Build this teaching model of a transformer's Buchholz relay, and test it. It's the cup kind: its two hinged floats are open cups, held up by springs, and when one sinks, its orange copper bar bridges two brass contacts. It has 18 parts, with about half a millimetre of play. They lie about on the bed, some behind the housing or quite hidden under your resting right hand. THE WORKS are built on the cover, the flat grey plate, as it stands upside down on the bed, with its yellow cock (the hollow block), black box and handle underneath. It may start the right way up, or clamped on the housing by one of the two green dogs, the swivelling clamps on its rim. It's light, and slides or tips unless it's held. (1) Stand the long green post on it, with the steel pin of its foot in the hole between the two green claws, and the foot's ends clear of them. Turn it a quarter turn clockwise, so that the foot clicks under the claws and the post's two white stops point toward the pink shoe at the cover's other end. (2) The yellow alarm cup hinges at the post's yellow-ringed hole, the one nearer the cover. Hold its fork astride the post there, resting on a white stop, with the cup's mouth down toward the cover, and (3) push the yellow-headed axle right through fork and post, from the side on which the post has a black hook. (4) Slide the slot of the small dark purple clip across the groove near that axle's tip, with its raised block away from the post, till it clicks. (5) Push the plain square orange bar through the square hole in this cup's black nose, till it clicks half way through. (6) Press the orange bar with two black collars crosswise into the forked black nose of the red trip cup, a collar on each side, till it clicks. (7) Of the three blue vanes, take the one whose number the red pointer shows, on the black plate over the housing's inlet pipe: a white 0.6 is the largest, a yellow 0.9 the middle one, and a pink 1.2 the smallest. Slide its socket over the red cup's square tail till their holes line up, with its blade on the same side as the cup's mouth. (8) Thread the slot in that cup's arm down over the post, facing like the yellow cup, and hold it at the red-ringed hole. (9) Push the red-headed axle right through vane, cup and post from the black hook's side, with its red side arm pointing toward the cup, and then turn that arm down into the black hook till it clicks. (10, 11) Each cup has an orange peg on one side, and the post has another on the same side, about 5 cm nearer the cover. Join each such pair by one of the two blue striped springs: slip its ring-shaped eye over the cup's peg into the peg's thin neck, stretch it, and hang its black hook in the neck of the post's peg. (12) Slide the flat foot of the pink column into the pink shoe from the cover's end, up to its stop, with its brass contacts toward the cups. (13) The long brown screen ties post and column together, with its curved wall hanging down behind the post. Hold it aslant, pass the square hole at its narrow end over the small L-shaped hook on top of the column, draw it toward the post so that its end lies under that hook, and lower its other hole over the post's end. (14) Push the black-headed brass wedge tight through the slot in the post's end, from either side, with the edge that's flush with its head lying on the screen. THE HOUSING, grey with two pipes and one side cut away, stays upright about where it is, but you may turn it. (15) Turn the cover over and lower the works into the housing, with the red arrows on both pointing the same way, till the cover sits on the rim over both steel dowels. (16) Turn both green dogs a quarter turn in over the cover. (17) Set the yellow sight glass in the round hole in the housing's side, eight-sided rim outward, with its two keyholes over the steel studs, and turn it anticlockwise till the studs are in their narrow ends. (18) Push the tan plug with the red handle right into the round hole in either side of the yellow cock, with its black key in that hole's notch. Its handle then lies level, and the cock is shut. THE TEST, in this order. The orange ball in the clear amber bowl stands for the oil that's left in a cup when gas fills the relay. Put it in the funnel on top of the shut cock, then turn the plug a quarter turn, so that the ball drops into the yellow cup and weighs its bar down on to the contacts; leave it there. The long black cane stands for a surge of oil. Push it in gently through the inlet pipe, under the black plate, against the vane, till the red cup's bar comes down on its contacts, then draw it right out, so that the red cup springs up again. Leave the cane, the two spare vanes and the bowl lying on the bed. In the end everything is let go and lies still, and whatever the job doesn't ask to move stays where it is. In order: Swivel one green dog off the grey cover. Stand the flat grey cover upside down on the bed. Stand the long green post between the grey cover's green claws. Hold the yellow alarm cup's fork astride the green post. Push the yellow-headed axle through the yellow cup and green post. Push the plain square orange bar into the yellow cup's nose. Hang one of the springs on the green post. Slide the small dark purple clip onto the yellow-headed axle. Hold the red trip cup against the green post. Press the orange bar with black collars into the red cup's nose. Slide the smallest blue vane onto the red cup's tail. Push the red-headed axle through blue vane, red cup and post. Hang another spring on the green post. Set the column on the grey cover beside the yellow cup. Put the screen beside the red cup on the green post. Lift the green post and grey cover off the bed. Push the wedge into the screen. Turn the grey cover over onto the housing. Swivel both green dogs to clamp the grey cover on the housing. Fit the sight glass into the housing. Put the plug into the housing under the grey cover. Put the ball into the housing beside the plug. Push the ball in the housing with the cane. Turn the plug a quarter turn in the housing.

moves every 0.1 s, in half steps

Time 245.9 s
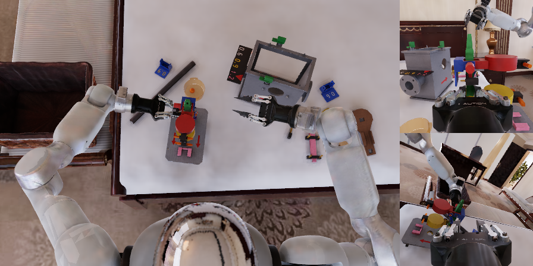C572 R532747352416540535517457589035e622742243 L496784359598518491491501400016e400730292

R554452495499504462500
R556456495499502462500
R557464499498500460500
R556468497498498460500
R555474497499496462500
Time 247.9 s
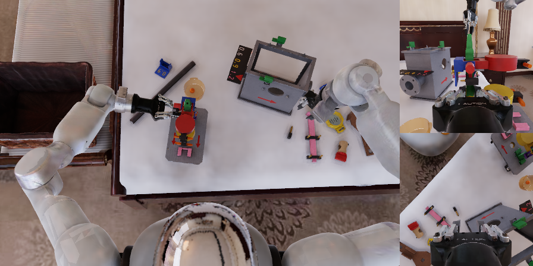C572 R586756347492599514430484570035e640693261 L496784359598518491491501400016e400730292

R542548496498474488500e503486493
R535544493496480491500e503482493
R537542493496482491500
R538550499496474491500
R535552493495478493500
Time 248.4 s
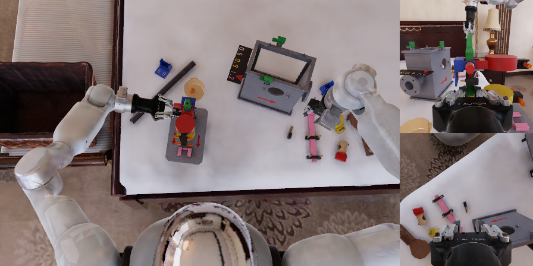C572 R595766346498599511417492554035e640692259 L496784359598518491491501400016e400730292

R533556493495480495500
R536560495497476495500
R535558491495478495500e502494500
R531560490495480495500e500494502
R532562496495480497500
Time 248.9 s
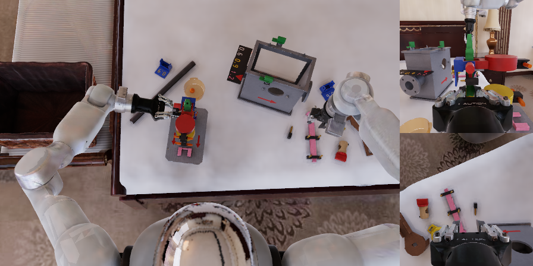C572 R603782345500600508406497535035e640691260 L496784359598518491491501400016e400730292

R531568492494480499500
R521544494496488499500
R530542498497484496500e488412541
R537554501497480496500
R540560498495480495500
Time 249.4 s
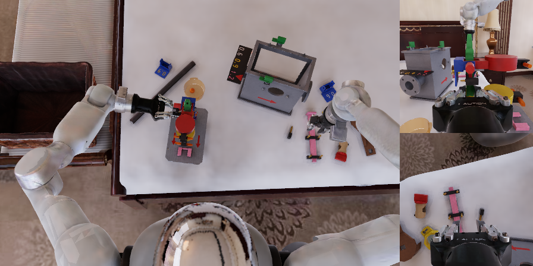C572 R608796345499600506402498520035e638679267 L496784359598518491491501400016e400730292

R534542495495488495500
R524534495495490497500
R518534498498488498500
R518534497498490498500
R513528493496492501500e485488527
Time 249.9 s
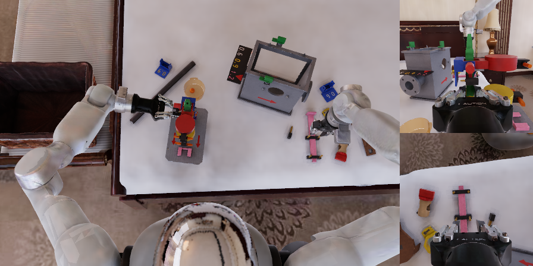C572 R612805344499600503401499510035e635676274 L496784359598518491491501400016e400730292

R511524494496494501500e483480530
R515514501499494496500
R511512502
R506514501500496500500
R508516498e480480531
